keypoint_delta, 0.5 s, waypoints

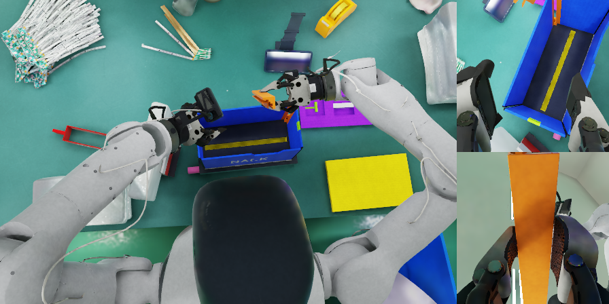R 90 903 283, -98 9 -16, 18 41 -89, 30. L -33 886 227, 65 62 44, 47 13 -88, 60. Camera 1279, 0 99 16, 100 0 0

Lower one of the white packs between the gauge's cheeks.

R500500500504508482497492518 L555460519536445474583405469
